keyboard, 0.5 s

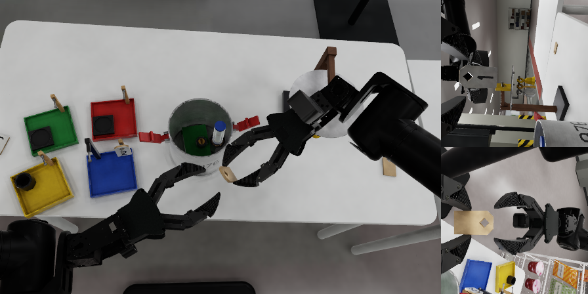R 85 704 219, -73 50 -46, -53 1 85, 35. L 38 686 192, 85 10 52, -52 0 85, 49. Camera 962, 8 93 36, 100 -8 0

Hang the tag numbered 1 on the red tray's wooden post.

R> f1 s1 x35 L> d13 f2 w7 l1
